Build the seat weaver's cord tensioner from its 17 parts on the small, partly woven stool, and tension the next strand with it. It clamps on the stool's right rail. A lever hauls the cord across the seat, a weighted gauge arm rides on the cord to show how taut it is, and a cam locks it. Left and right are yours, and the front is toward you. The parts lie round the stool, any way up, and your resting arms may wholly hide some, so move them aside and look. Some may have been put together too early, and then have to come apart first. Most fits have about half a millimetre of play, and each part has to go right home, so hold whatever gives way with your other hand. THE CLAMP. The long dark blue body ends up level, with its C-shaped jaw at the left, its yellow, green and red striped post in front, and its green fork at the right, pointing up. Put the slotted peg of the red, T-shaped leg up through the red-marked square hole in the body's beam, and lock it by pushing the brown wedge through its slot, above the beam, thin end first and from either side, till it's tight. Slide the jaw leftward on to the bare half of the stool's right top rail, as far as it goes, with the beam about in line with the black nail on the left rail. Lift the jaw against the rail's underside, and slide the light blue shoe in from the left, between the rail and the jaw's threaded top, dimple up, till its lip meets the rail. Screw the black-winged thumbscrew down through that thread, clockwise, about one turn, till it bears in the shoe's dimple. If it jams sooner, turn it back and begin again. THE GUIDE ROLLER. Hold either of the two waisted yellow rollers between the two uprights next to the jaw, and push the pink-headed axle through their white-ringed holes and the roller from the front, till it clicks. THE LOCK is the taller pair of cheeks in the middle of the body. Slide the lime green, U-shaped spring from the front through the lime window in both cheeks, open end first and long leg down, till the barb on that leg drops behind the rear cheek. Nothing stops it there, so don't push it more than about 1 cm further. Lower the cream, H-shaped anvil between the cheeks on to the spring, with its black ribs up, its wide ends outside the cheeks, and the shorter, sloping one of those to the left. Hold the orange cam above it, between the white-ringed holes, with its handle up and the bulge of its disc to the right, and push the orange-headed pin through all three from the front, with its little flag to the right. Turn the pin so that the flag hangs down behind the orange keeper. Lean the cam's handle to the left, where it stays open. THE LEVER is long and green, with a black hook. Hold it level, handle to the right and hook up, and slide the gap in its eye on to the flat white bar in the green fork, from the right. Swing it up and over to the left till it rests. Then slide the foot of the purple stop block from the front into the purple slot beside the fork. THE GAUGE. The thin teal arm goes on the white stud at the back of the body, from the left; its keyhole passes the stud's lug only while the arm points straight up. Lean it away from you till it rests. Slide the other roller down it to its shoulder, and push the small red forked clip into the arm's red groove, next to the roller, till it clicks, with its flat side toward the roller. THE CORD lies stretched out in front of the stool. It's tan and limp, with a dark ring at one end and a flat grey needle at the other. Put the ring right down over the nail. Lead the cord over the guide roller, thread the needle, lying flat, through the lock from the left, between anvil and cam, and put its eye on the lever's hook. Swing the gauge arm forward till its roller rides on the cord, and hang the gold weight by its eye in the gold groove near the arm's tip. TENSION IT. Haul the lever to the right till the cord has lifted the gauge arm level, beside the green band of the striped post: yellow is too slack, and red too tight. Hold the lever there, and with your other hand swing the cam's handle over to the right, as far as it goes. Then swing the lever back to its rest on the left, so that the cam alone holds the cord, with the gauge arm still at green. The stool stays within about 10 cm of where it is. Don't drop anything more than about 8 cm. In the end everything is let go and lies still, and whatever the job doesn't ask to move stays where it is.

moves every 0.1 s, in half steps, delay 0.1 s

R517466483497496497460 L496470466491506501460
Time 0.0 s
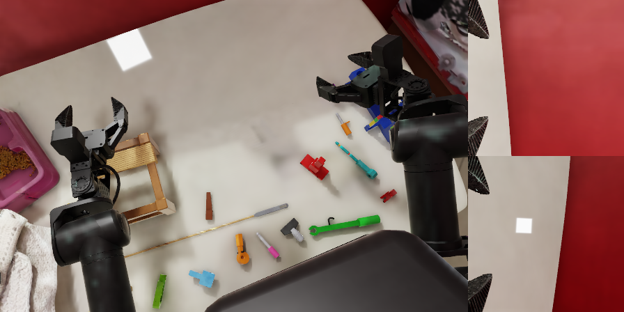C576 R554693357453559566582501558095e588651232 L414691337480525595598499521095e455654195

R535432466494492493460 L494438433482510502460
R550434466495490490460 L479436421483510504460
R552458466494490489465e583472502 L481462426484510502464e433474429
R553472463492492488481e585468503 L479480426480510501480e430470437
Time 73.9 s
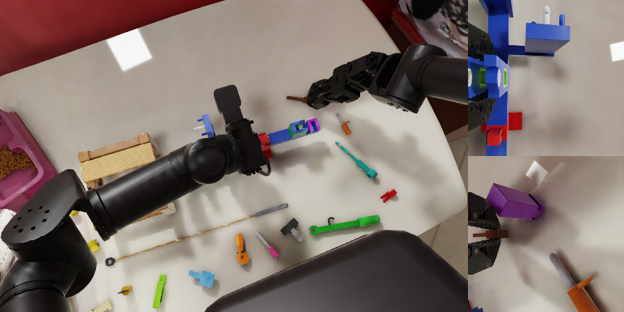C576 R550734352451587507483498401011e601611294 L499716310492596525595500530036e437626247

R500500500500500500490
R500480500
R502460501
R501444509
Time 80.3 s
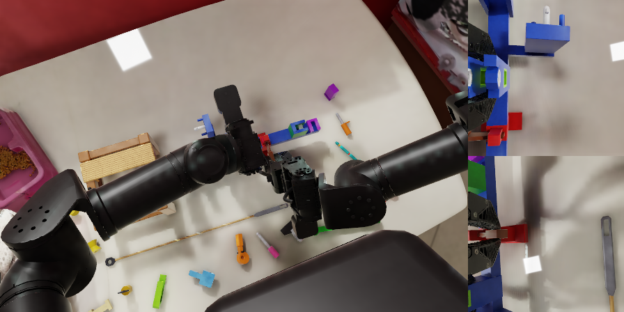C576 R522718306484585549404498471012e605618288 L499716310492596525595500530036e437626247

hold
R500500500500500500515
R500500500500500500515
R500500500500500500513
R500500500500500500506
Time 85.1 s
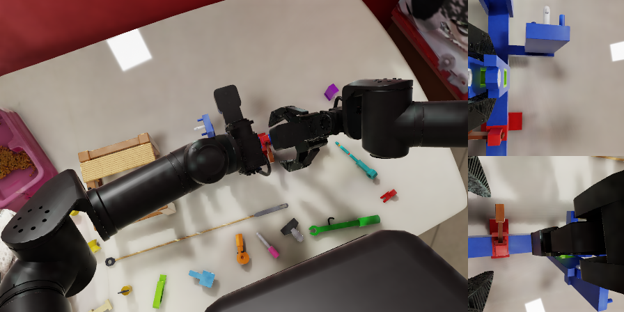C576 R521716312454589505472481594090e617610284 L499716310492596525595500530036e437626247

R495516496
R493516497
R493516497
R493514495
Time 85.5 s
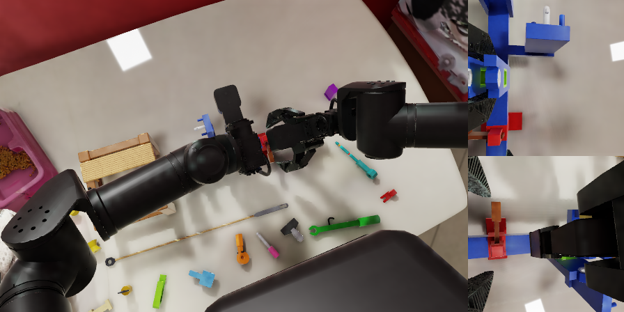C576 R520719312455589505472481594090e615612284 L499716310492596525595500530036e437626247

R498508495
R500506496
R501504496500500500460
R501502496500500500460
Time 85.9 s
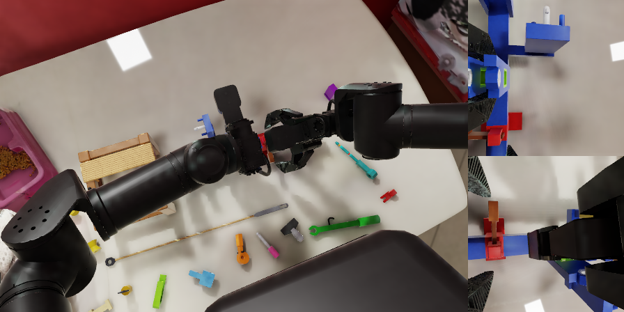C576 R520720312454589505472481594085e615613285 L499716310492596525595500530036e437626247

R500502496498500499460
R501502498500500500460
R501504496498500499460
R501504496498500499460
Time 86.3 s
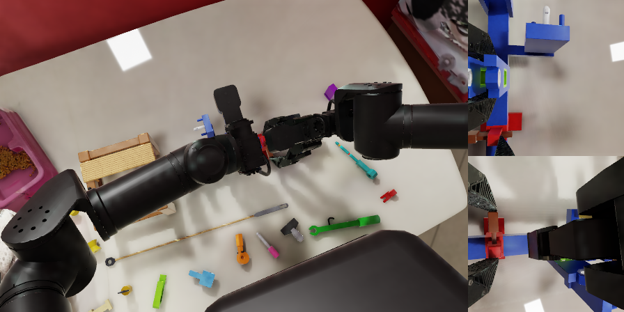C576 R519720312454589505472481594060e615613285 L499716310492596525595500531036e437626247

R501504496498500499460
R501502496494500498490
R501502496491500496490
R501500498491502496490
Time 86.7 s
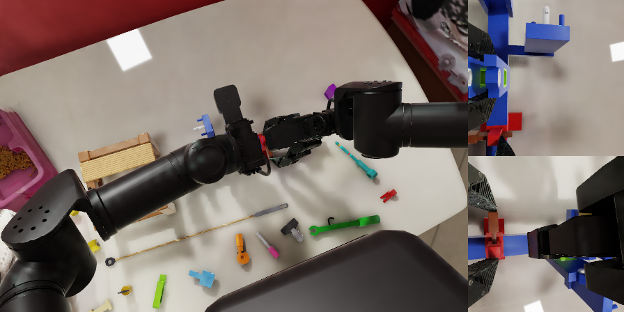C576 R519719312455589503472483594060e614613285 L499716310492596525595500531036e437626247

R501500498491502496490
R501500498491500496490
R500500500489500496490
R500500500489500496490
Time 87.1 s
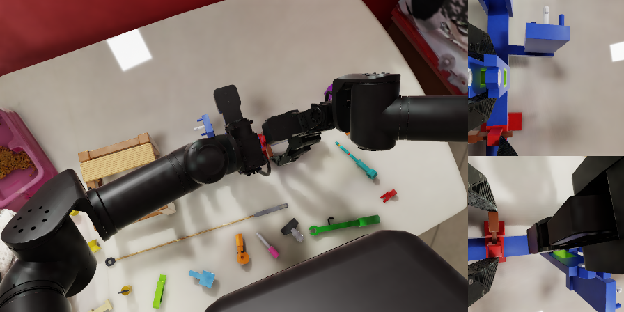C576 R520719312457590496472491595059e612612286 L499716310492596525595500531036e437626247

R500500500491500496490
hold
hold
R500504500
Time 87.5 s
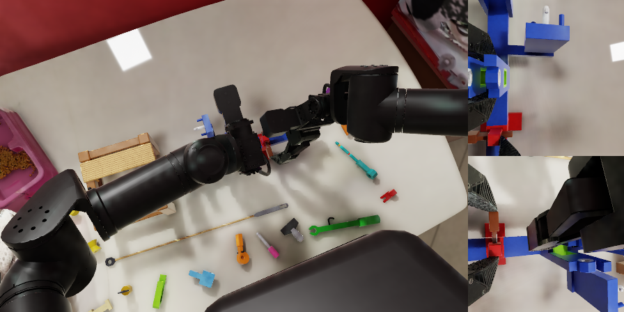C576 R520718312458591492471495596058e611612288 L499716310492596525595500531036e437626247

R500504500
R500504500
R500504500
R500504500
R500504500
R500504500
R500504500
R500504500
R500504500
R500504500
R500504500
R500504500
R500504500500502500515
R500504500500502500515
R500504500501500498513
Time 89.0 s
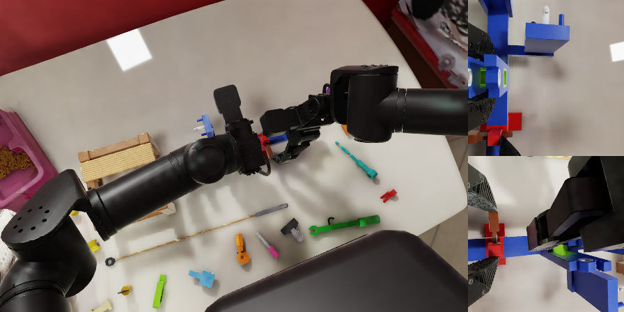C576 R520719312458591493472495596066e611612288 L499716309493596525595499530036e437626247

R499502497500500500506 L495502502
L493502502
L495500502
hold
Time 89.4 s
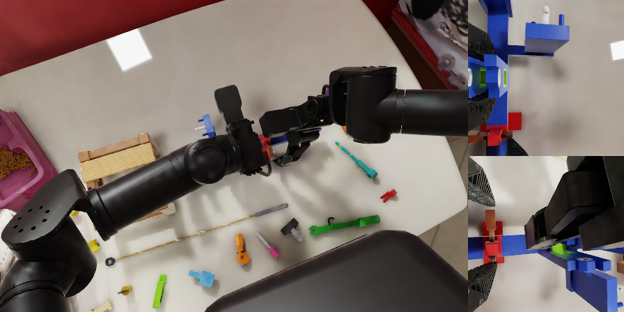C576 R520719312458591493472495596072e611612287 L499716309493596525595499530036e437626247

hold
R507482503
R514464503
R518444509
R518434509
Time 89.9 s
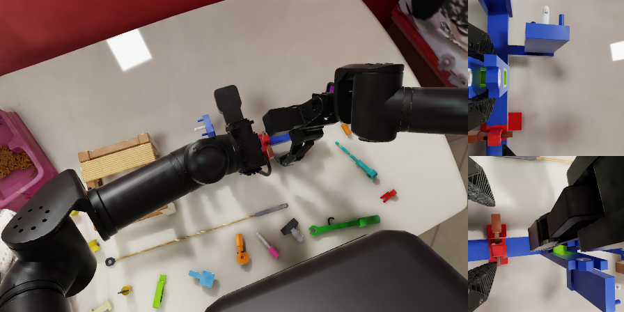C576 R522715311459591492472496596072e613610287 L499716310493596525595499530036e437626247

R511458511
R503484510
hold
hold
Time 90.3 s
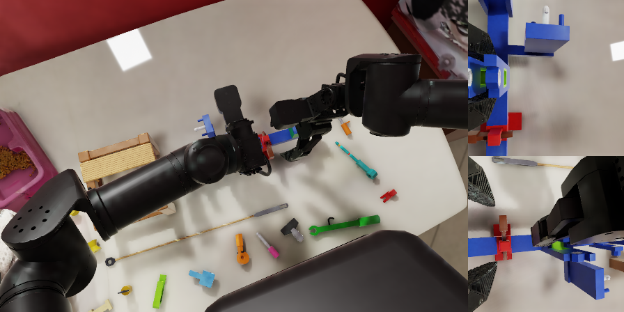C576 R523708312458591493472495596072e617607287 L499716310492596525595500530036e437626247

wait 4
R496518499506498502500
R493532497511496504500
R496534488510496502500
R496528488506498500500
R492524493504498501500
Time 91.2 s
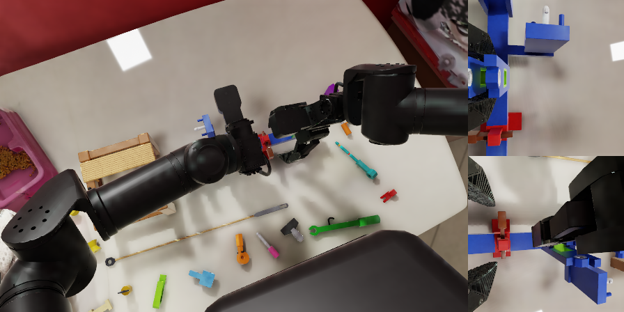C576 R522713313457590498471487595072e616608286 L499716310492596525595500530036e437626247

R494522493504498501500
R498518495
R496516494
R493514497
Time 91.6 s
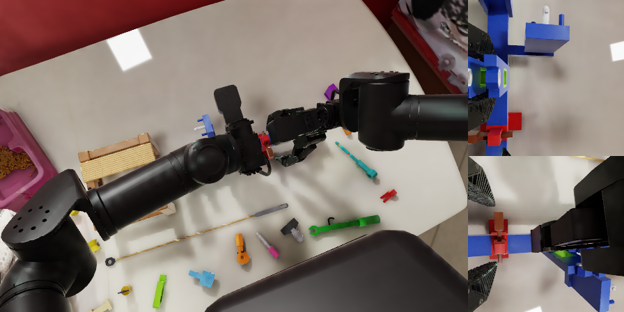C576 R521716312456590500470485594072e615610286 L499716310492596525595500530036e437626247

R491516496
R493512497
R497506497
hold
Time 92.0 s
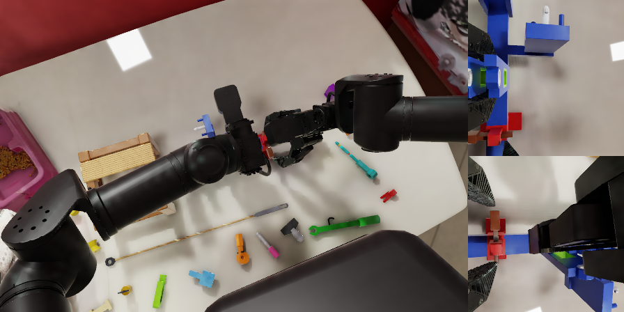C576 R520718312456590500470485594072e614612286 L499716310492596525595500530036e437626247

R501502498502500501460
R501502498502500501460
R501502496500500500460
R501502498500500500460 L503500497
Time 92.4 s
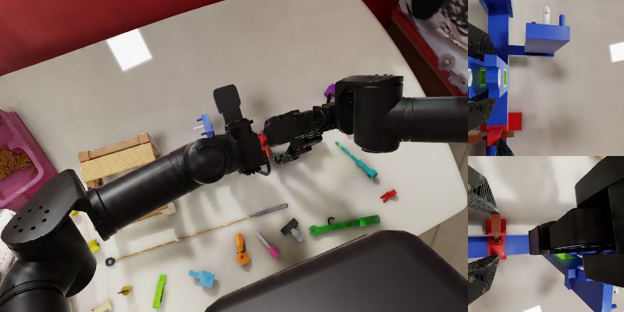C576 R520718312456590501470484594056e614612286 L498716310492596525595500531036e437626247

R501502498500500500460 L503500497
R501502498500500500460 L503500497
R501502498496500499490 L504500500
R501500496493500497490 L504500500
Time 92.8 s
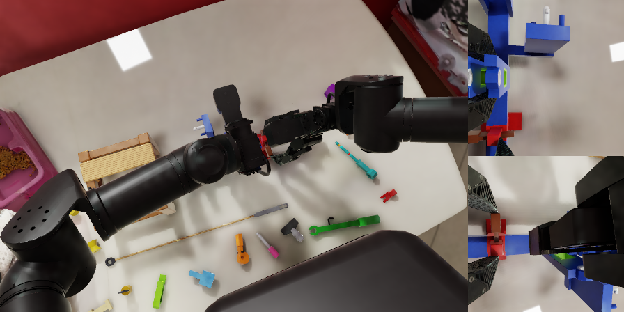C576 R520718312456590500470485594056e614612286 L498716310492596525595500531036e437626247

R501500496491500496490 L503500499
R501500496491500496490
R501500498493500497490
hold
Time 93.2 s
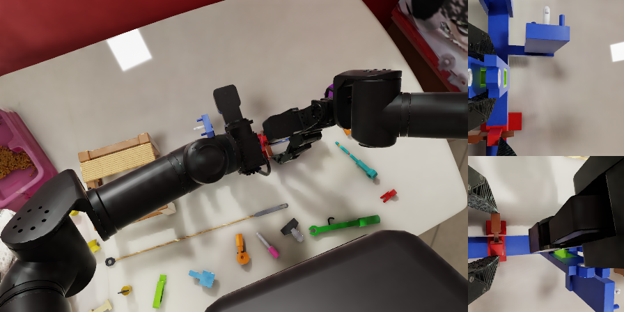C576 R520718312457590496469490595056e613612287 L498716310492596525595500531036e437626247

hold
hold
hold
hold
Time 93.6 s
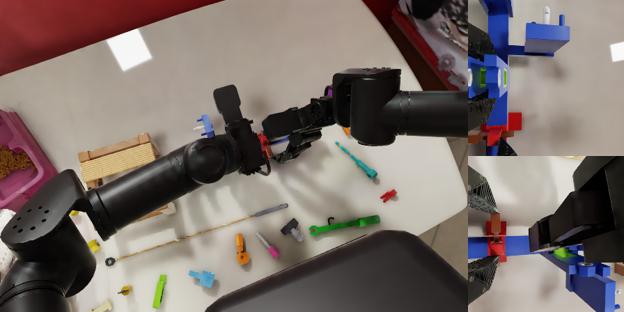C576 R520718312458590495469491595055e612612287 L499716310492596525595500531036e437626247

hold
hold
R501500498500500500515
R501500498500500500515
R500500500500500500513
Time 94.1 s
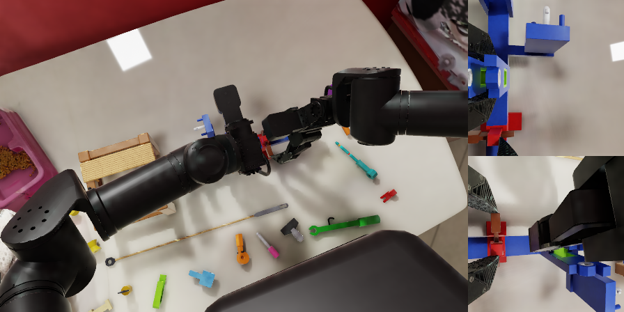C576 R521718311458591494470492595063e612612287 L499716310493596526595499530036e437626247

R497498503502500501506 L496502499
R497498503 L496502499
R497498503 L496502499
hold
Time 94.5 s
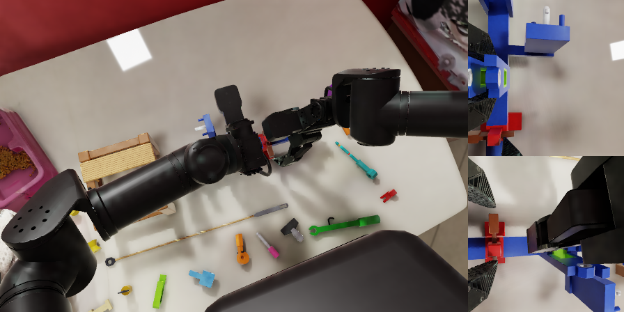C576 R520718311458591495470491595069e613611287 L499716310493596525595499530036e437626247

hold
R507482503
R516462504
R522442509
R524432511
R513454509
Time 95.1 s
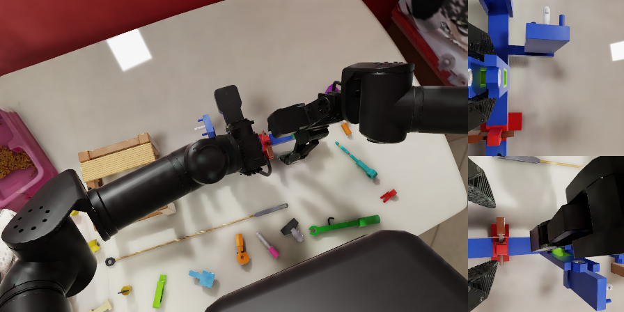C576 R523710311458591494469492595069e616608287 L499716310492596525595499530036e437626247

R505482508
hold
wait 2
L495498496
L492496493501500498490
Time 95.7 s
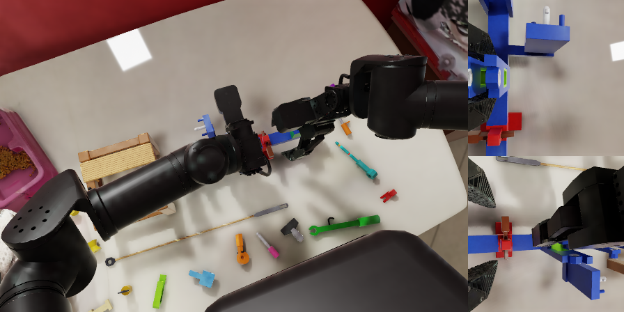C576 R524707313458591495470491595069e618605286 L499716309492596525595500530036e437626246

L495496496
L498498495501500496490
L496498494504500495490
L491500490
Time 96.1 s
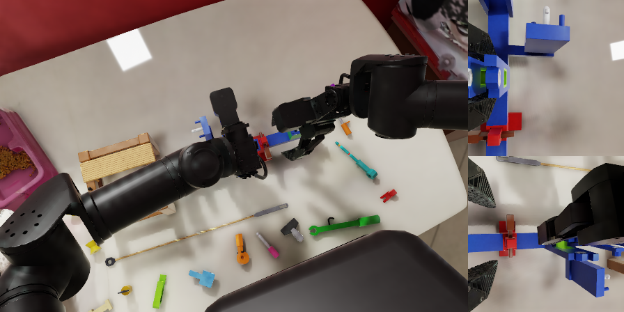C576 R524707313458591495470491595069e618605286 L497716308494596527595498531036e434626245

L497500492
hold
hold
hold
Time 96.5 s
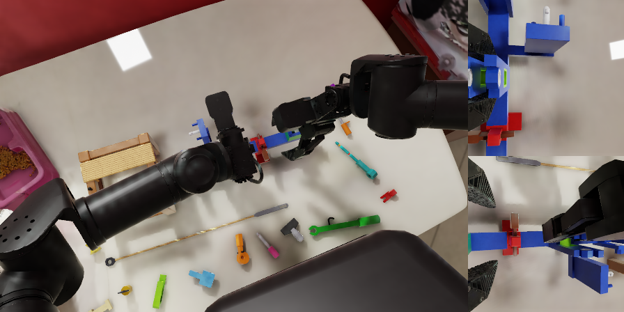C576 R524707313458591495470491595069e618605286 L496716307494596527595497531036e432626243

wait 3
L492500499
L484500496
L477500493
L479498494501500498490
L488498498
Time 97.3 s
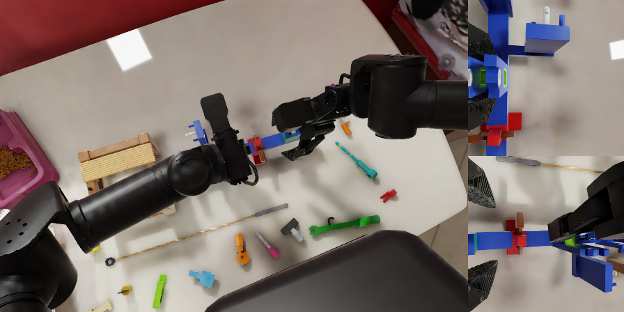C576 R524707313458591495470491595069e618605286 L493716306495596527595496531036e430626242

L487500499
L488498498
L486498497
L486498497499500502490
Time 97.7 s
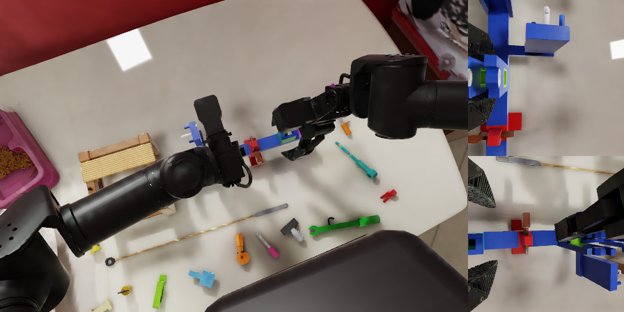C576 R524707312458591495470491595069e618605286 L491716305495596527595496531036e428626241

L485498499499500504490
L485498499
L491498501
L495498502e499490508
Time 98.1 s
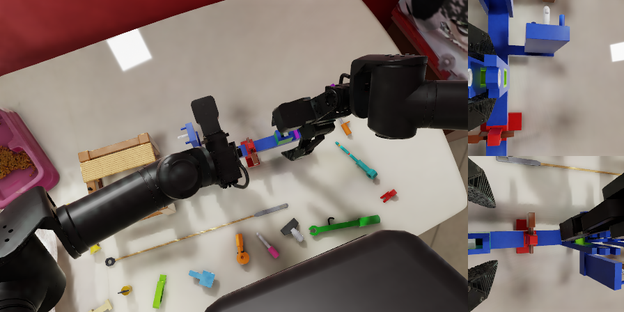C576 R524707312458591495470491595069e618605286 L489716304494596527595497531036e427625240

L495498502e499490508
L494498504
L495500502
L496500500
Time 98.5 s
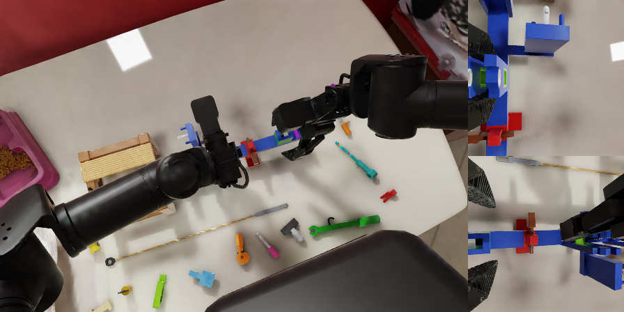C576 R524707312458591495470491595069e618604287 L489716304494596527595497531036e427624241

L496500500
L496500500
hold
R515484512497500490479
R529466524497500480479
R516476532499500485484
R500496522501498492493
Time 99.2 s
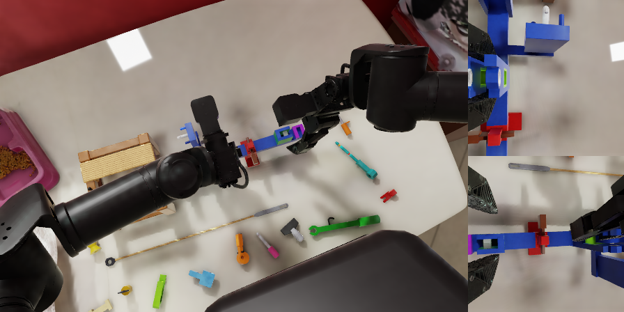C576 R529703315466594493469496595052e617603288 L489716305494596527595497531036e427624241

R506512513501500492500
R505512510500500494500
R505512510500500494500
R505512510500500494500
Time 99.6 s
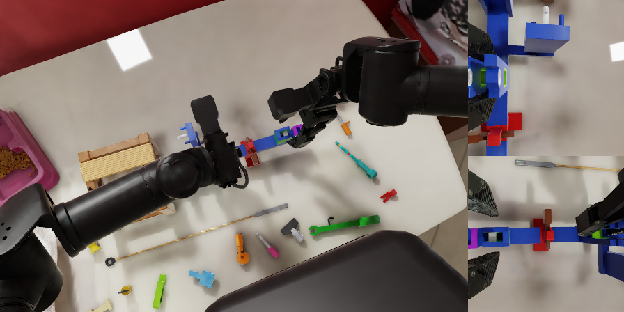C576 R530705317471595493469498595048e614603290 L489716304494596527595497531036e427624241

R501508509500500494500
R502504507
R499500504
hold
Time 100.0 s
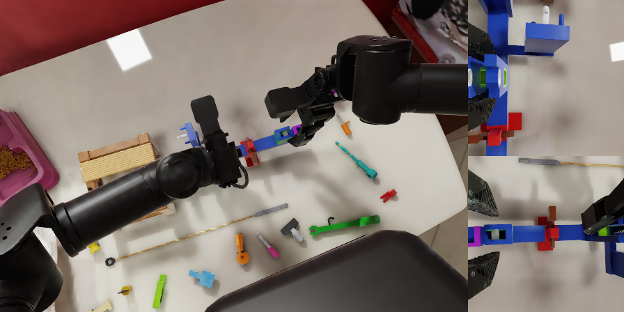C576 R530706318474596492469499595048e612604291 L489716304494596527595497531036e427624241

hold
R497514501
R494524500
R492528493
R494520493
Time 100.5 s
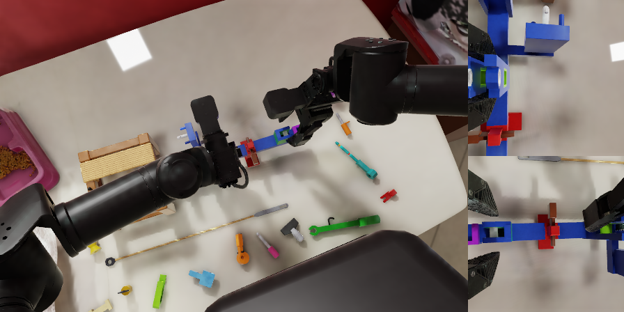C576 R529709319474596493469499595048e611605292 L489716304494596527595497531036e427624241

R495516496
R496516499
R497518497
R498518495
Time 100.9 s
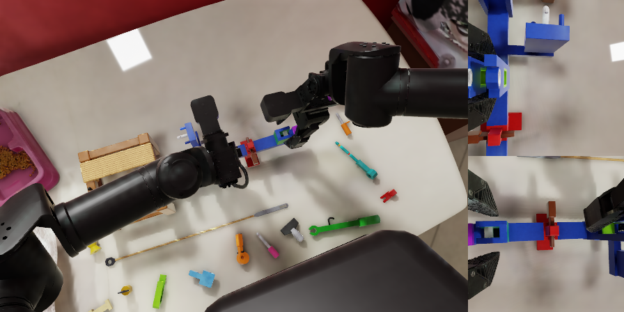C576 R529712318474596493469499595048e610606292 L489716304494596527595497531036e427624241

R498512495
R499506497
R498502499500498500460
R501502498500498500460
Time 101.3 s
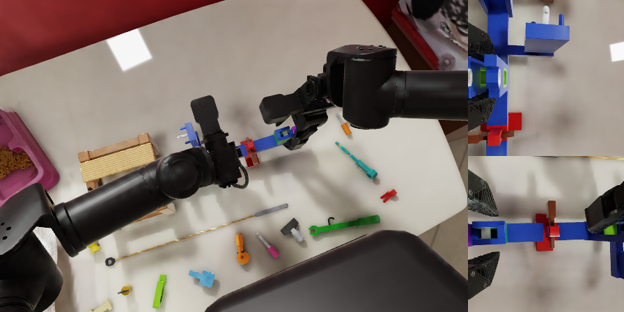C576 R528713318474596493469499595040e609607292 L489716304494596527595497531036e427624241

R499500497500500500461
R500500500502500501472
R500500500502500501471
R500500500500500500471
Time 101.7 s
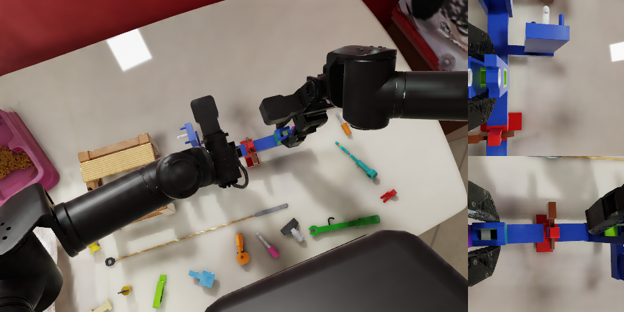C576 R529713318474596493469499595030e609607292 L489716305494596527595497531036e427624241

R500504500
R500506500
R500506500
R502504501
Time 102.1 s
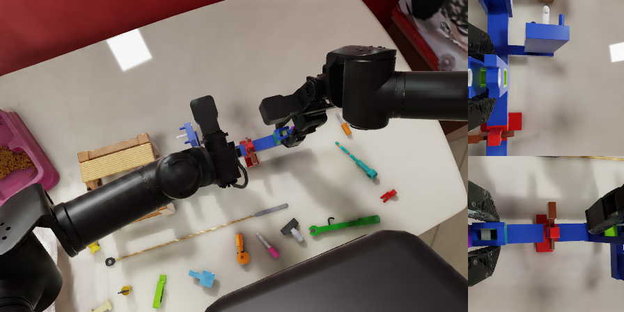C576 R528714318474596493468499595030e609608292 L488716305494596527595498531036e427624241

R503504499
R503504499
R503504499
R503504499
R503502499
hold
R504502500
R504502500
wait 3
L504500501500500500515
L504500501500500500515
L504500500500500500513
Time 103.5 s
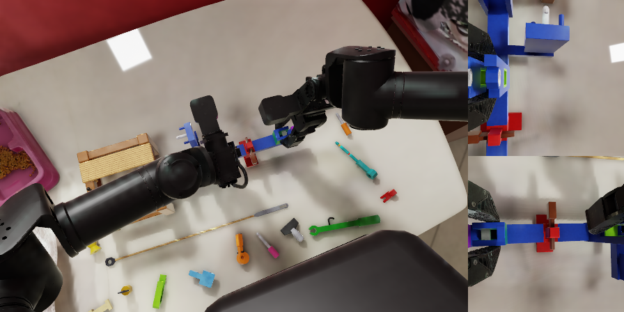C576 R528714318474596493468498595030e609608292 L487716305492596527595499531044e427624241

L510500497499500497506
L510500495
L508500497
L508502497
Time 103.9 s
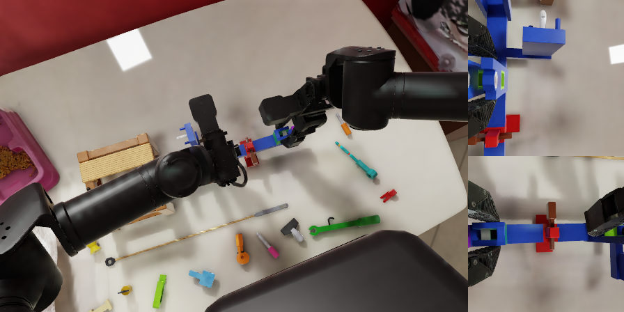C576 R528714318474596493468499595030e609608292 L488716305493596527595498531049e426624241

L505502498
R498502499 L504474491
R498506499 L502448484
R498508499 L501430485
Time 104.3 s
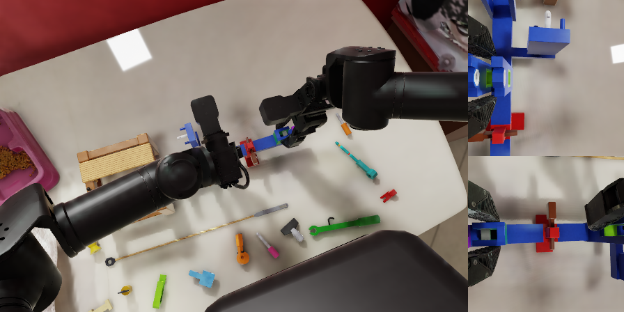C576 R528714318474596493469499595030e609608292 L489711302493596526595498531049e425623241

R496508499 L500430489
R494508498 L500446494
R494506498 L501456496
R493504497 L500462496e486472509
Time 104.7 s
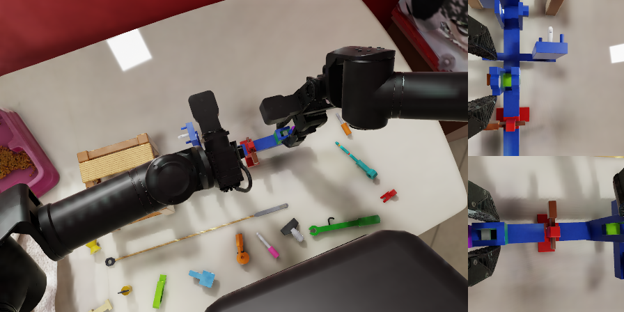C576 R529715318475596493469499595030e609608292 L489701300493596526595498531049e422620240

R493504497 L499466497e486468514
R493504497 L496472499
R493504495 L496478499
R493504495 L496482499
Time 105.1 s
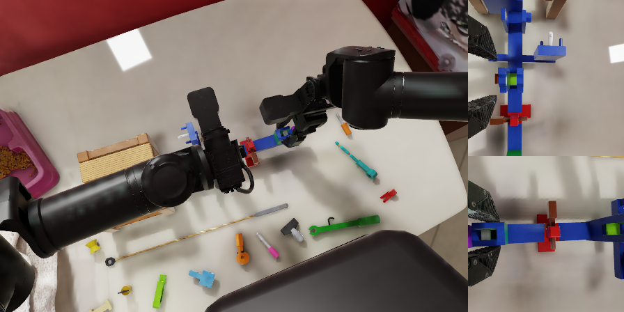C576 R529715318475596493469499595030e609608292 L490695299494596526595498531049e420616242

R493504497 L496482500e491472512
R493504497 L496482499e492466516
R493504497 L496482500
R493504497 L496486500
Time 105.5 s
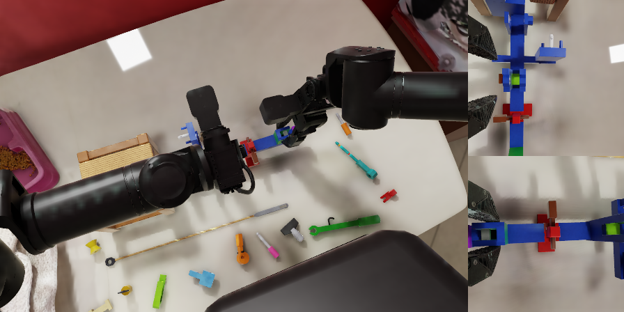C576 R529715318475596493469499595030e609608292 L490692298494596526595498531049e419612244

R493504497 L496494500
R493504495 L495498502e497486507
R493504497 L497498503e497486507
R493504497 L497498503
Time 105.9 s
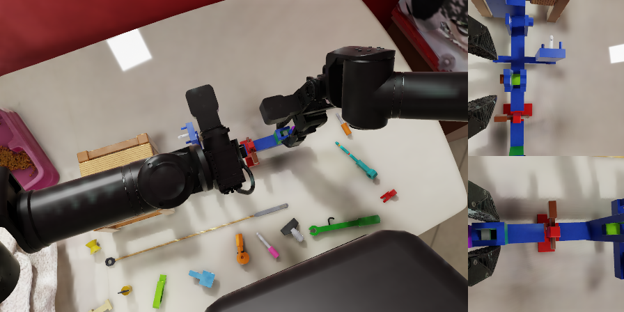C576 R529715318475596493469499595030e609608292 L490691298493596526595498531049e418611244

R493504497
R493504497
R493504495
R493504495
R493504497
R493504497
R493504497
R493504497
R493504497
R493504495 L498478489503516499481
R493504495 L494458476505532498481
